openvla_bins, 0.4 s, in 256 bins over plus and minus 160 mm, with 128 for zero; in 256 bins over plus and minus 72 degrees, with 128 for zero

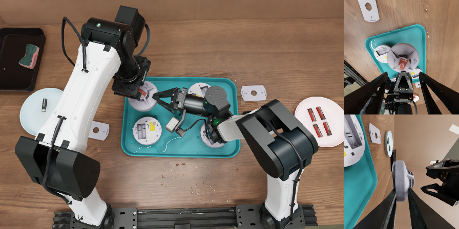R -47 -52 728, -97 -23 11, -6 -21 -98, 23. L -95 -78 667, 10 27 96, 25 -94 24, 62. Camera 809, -1 -33 -94

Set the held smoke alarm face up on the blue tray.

128 128 128 128 128 128 0 126 140 150 128 127 130 169
